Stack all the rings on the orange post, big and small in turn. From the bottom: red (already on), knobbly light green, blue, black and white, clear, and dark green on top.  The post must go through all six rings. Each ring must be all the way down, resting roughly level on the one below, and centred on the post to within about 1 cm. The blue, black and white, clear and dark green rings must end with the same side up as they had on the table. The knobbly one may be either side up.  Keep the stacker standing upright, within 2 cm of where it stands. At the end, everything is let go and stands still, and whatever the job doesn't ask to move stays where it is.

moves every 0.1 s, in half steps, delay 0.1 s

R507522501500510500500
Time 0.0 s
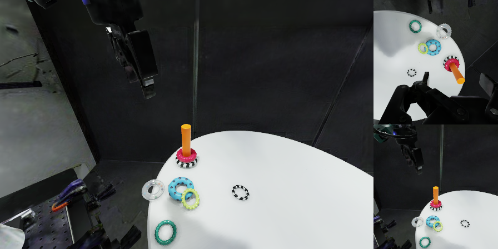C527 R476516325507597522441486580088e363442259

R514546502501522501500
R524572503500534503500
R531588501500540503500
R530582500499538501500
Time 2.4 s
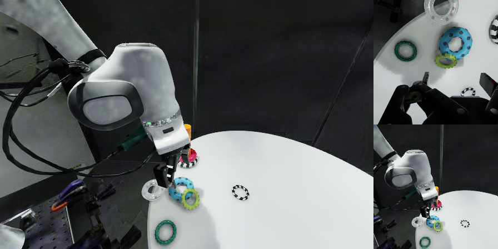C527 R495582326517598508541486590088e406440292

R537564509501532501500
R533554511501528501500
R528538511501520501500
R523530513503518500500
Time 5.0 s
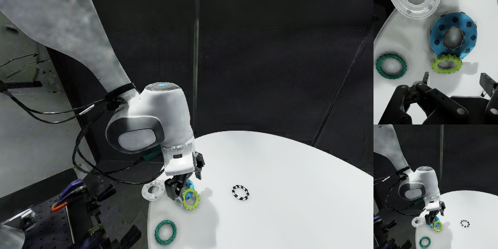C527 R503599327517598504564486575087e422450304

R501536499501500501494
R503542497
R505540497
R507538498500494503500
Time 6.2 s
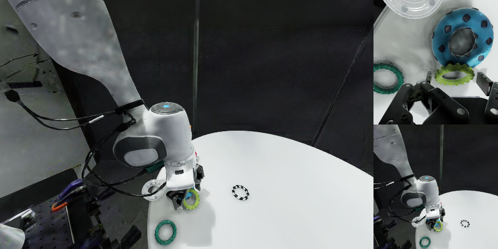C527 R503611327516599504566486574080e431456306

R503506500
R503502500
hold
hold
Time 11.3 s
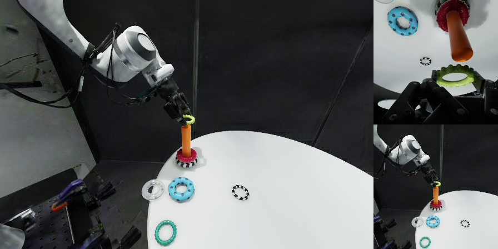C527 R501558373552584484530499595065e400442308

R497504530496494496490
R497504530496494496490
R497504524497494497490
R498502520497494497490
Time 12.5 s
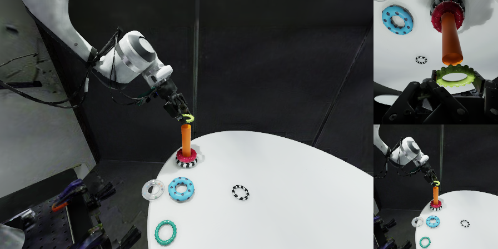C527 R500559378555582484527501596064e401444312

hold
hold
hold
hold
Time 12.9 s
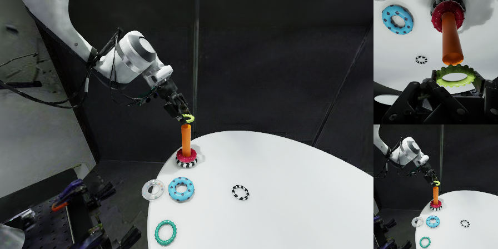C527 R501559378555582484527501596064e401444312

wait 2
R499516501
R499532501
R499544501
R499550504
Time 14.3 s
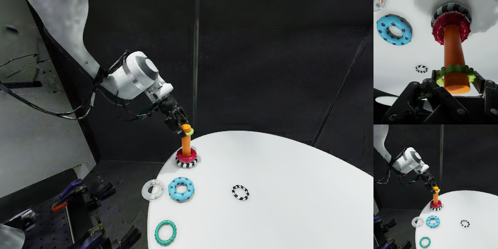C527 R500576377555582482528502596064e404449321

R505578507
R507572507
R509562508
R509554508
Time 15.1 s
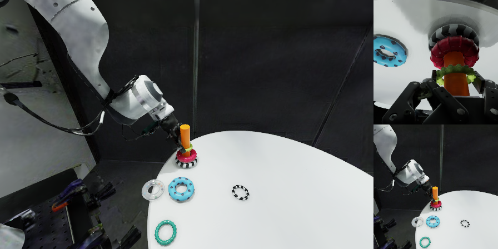C527 R499595377554582482528503596064e408459333

R506520505506498500490
R506520505
R506520505
R506520505
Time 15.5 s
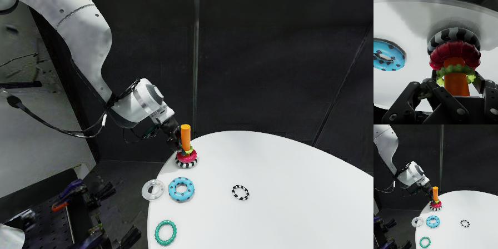C527 R500598377554582482528502596064e408461335

R506516505
R506510505
R506504505
R503504503
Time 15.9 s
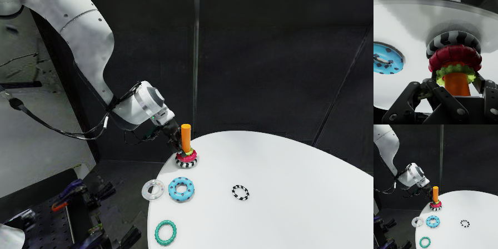C527 R500600377554582482528502596064e409462336

R503504503
R501504501
hold
R497502500
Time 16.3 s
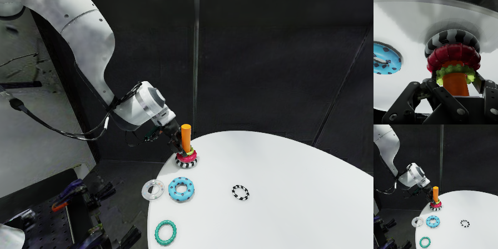C527 R501600378555582484527501596064e409462336

R496502499
R496502499
R496502499
R496502499
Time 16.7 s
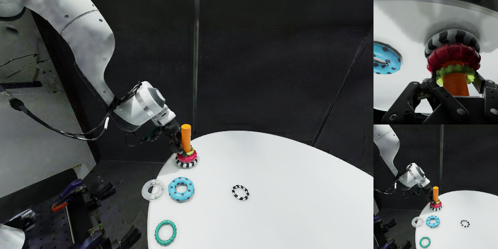C527 R501600378555582484527500596064e409463336

R496502499
R496502499
R496502499500500500515
R496502499500500500515
R475492504500500500515
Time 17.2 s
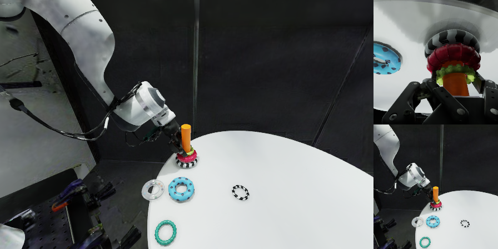C527 R501600378555582484527500596068e408463337

R457478510500500500507
R436462502499494504500
R421448489498488509500
R434444478498488509500
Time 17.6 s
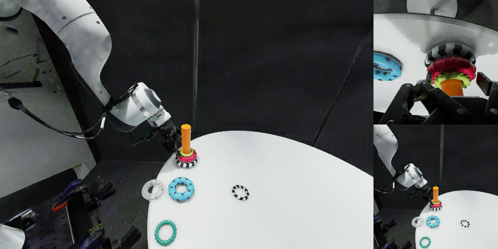C527 R494602380554583486525501597080e406462337

R448450451495478517500
R459460426494468524500
R466470408495460530500
R470474398496456534500
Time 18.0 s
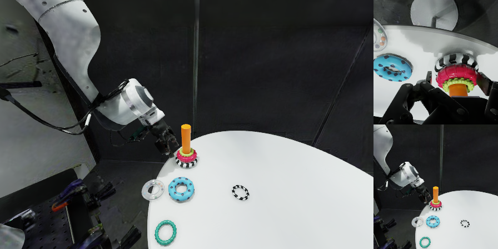C527 R486600374548587489515504599080e405456330

R470476398496452534500
R466474403496452534500
R465474407498452533500
R464474411498452533500
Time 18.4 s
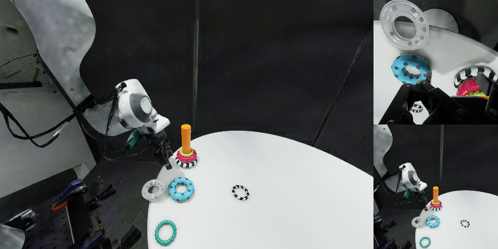C527 R482601359534594495491508599080e411451319

R465474410498452533500
R468474413497454530500
R478472432500464521500
R479474436498466517500
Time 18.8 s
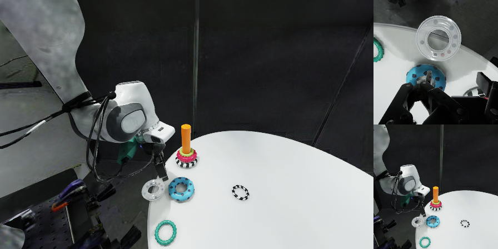C527 R477602347518598500469506595080e416447307

R481474443497470516500
R481476446495472517500
R484476451495476514500
R488474457495478512500
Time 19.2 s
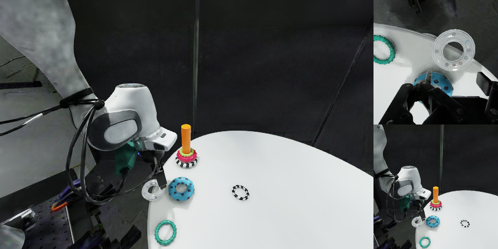C527 R475603340509600502457502590080e417446301

R488474462495482512500
R490474467496484510500
R491474468495486509500
R493474469496486507500
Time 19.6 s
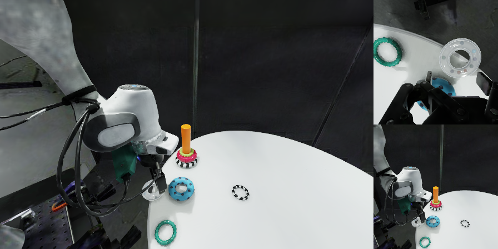C527 R473603336505600502450501586080e417445298

R491474471496486507500
R491474474498488509500
R493472478497492506500
R496472483497494506500
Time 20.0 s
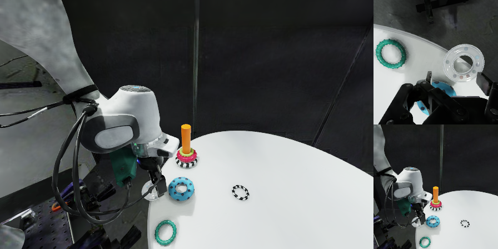C527 R472603333502600501446500584080e417445297

R496472486497494503500
R497472489
R498472490
R499472489
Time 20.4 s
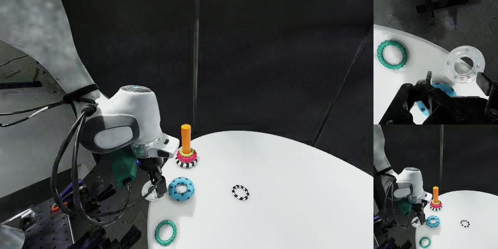C527 R472603332501600501445500583080e416445297

R501474490
R500482492
R498490496
R496498499
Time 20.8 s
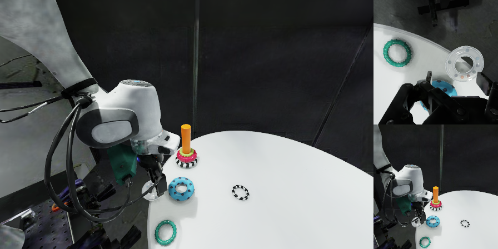C527 R472600331500600500443500582080e414443295

R497504500
R499506501
R503504503
R503504503
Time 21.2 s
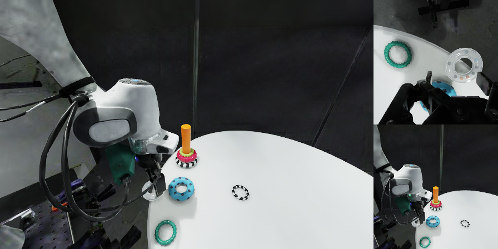C527 R472599331500600500443500582080e413443295

R503504503
R503504503
R503504503
R503504503
R503504503
R503504503500502500461
R503504503500502500461
R503504503500502500464
R504504504500502500473
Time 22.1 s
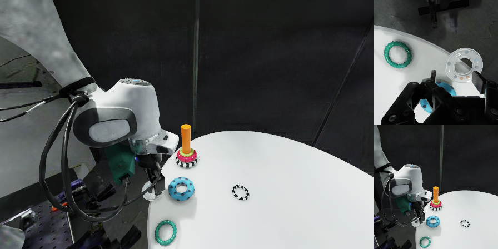C527 R472599331500600500443500582067e413443295

R504522501500502500482
R504538501500502500491
R504540501
R504542501
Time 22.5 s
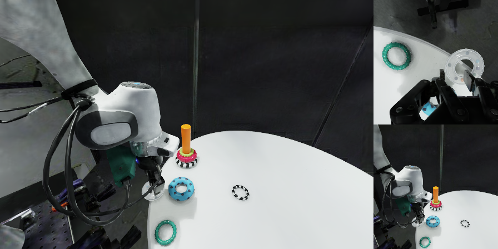C527 R471601331499600500444500583040e414444296

R504540504
R504534504
R505526507
R505520507
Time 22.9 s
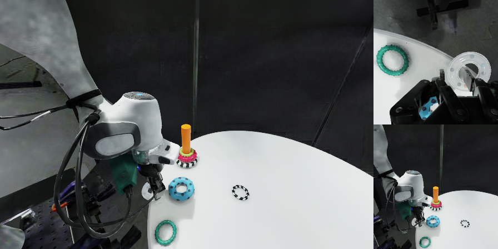C527 R471607330498600500444499583040e420447297

R505518507
R504518504
R504520504
R504520504
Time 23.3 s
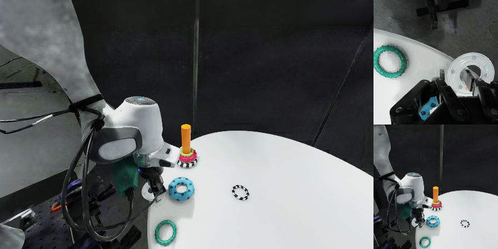C527 R472610330498600500444499583040e423449299

R503514505
R503510505
R503504505
R503500505
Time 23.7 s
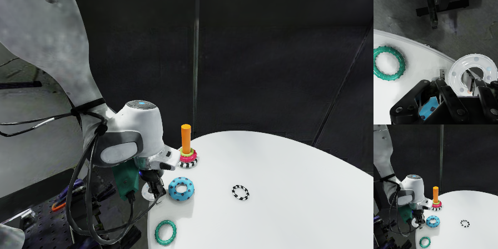C527 R472612330498600500444499583040e425450300

R503500505
R502500504
R502500504
hold
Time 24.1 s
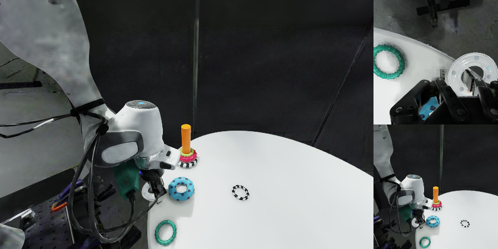C527 R472612331499600500444500583040e425450300

hold
hold
hold
R499500499500500500467
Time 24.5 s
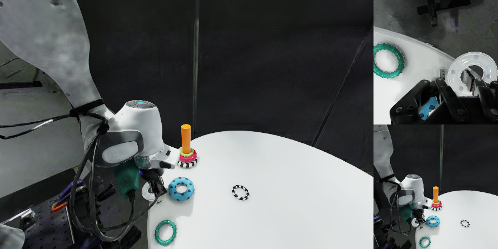C527 R472612331500600499444500583040e425450300

R499500499500500500467
R499500499500500500470
R499498499500500500479
R499498499500500500483
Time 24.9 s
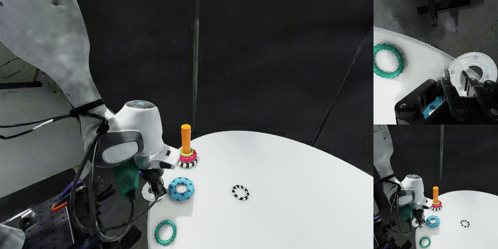C527 R472612331500600499444500583024e425450300

R499498499500500500483
R504476496500500500483
R508456494
R532428485
R553406477
R572410470
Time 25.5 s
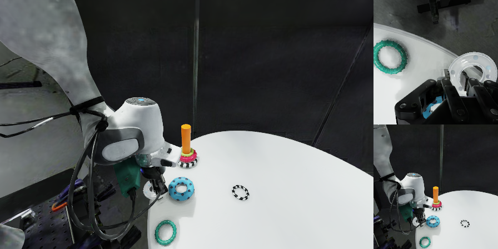C527 R475609331501600500445501583024e423449299

R582422468
R585440471
R560462481500496506490
R563478484502496507490
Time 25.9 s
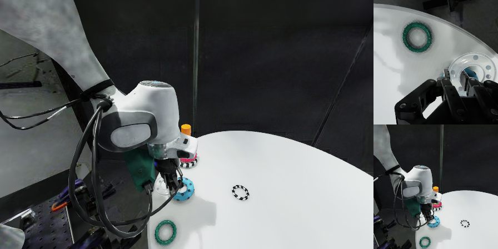C527 R488599326503600499445502584024e420446295

R568490483502496507490
R583498483502496507490
R569504486502496507490
R571514486500496508490
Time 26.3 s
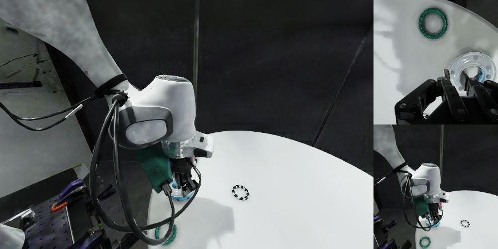C527 R498596323503600499445502583024e422447293

R576522484500496508490
R587526484502496507490
R571522486502498507490
R570528485502498507490
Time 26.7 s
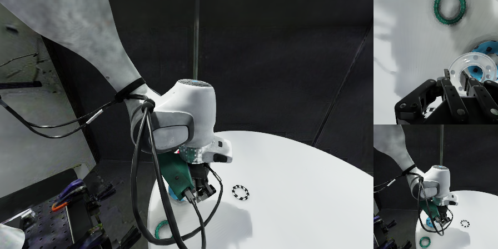C527 R509599321503600499445503583024e429452293

R564530488503496508490
R563530489503496508490
R546524493503496508490
R532528497502496507490
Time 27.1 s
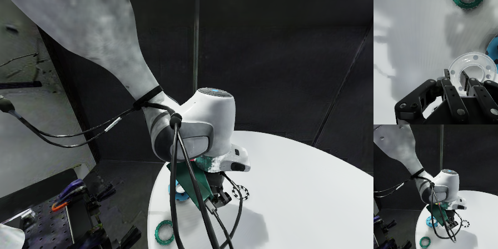C527 R518603318503600499445503583024e436457293

R521530500502496507490
R514530502502496507490
R511524502502496507490
R510522501503496505490
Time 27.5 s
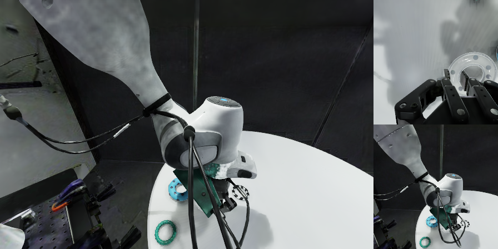C527 R521607318502600499445502583024e440461293

R509518502502496504490
R507518504
R507518504
R507520504
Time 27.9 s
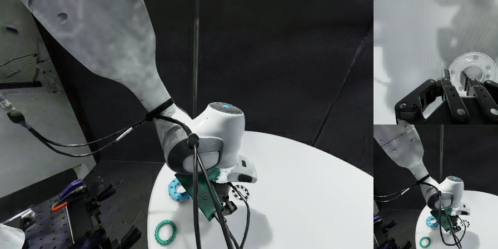C527 R521610317501600499445502583024e442463294

R507516504
R510510504
R510504504
R510502504
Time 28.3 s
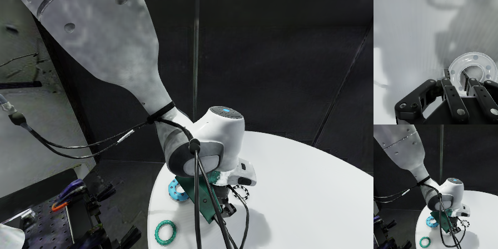C527 R521612317500600499445501583024e443464294

R509502505
R507502504
R507502504
R503502503
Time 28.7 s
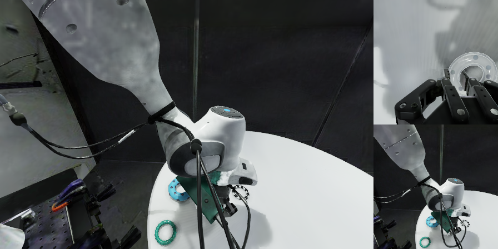C527 R521612318500600499444501583024e443464294

hold
hold
hold
hold
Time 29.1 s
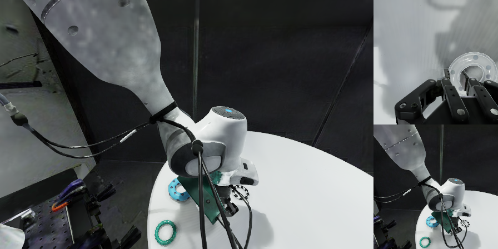C527 R522612318500600499443501582024e443464294

hold
hold
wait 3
R497502500501502501520
R499502501501502501521
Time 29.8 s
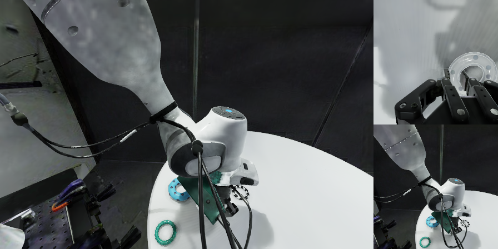C527 R522612318500600500443501582024e443465294

R497480500501500501520
R500456500500500500512
R485428514497496497500
R467406525496494496500
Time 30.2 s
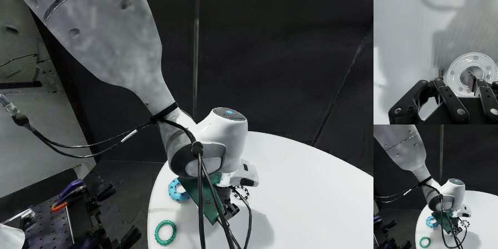C527 R522612318500600500444500583044e443464294

R441404539493492493500
R419412543490490494500
R405422541487492491500
R422440521487496494500
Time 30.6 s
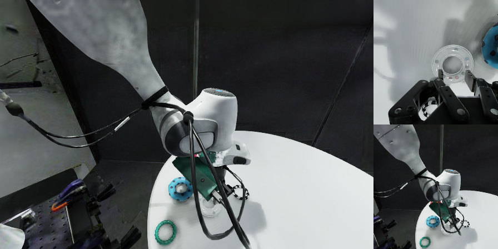C527 R518603326502600498439503580044e437458297

R422454519488496492500
R423466520488494489500
R417474527487492488500
R435476519491496489500
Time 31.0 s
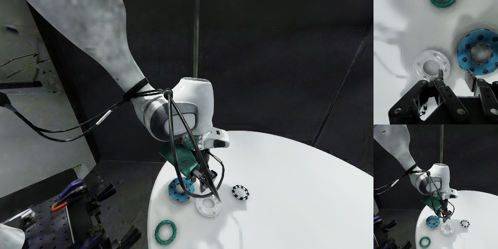C527 R507599332504600493436508576044e429453300

R438480525494496489500
R443484522495496488500
R446486521495496488500
R447488520495496488500
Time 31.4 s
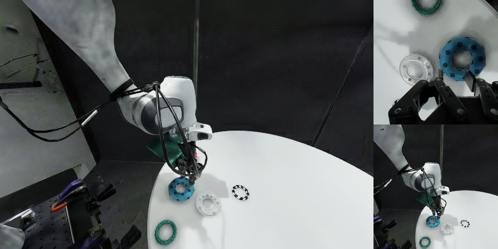C527 R499600338507599488433513573044e425452304

R454486518498496487500
R468482509499498489500
R472480504501500490500
R477478501501500490500
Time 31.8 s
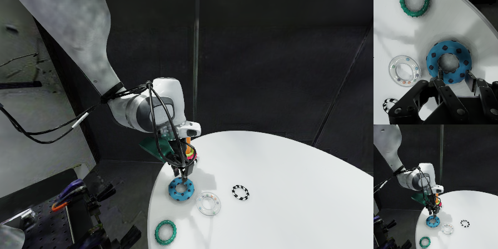C527 R493601342510598485432517571044e423451307

R477480501500500492500
R476480503501500493500
R476480506501500493500
R475480504501498493500
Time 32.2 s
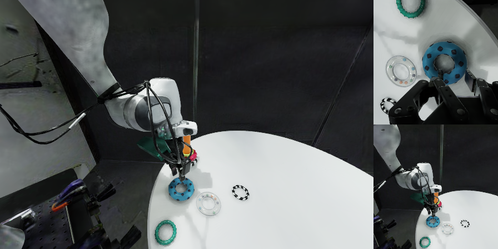C527 R491602343511598484431519570044e422451308

R479480503501500493500
R483480498502500491500
R487478494502500491500
R490478494504502493500
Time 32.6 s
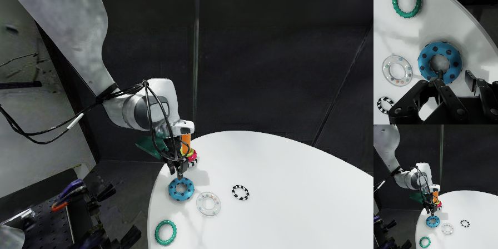C527 R489602345512598484431520569044e422451308

R490478494503502494500
R490478494503502494500
R491480495503500494500
R493484496
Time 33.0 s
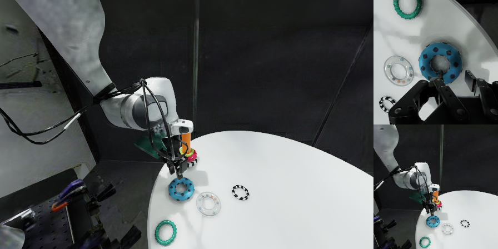C527 R489601344513598484431521570044e421450308

R494492497
hold
hold
R504504501
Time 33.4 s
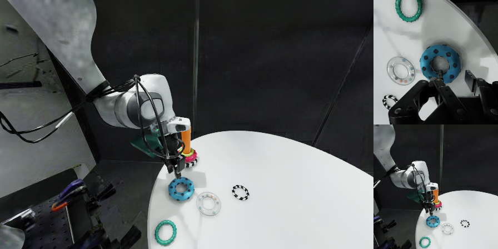C527 R488599344515598485432521570044e418448306

R504504501
R504504501
R504504501
R503504503
R503504503
R503504503
R503504503
R503524503
R503540503
R503542503
R504544504
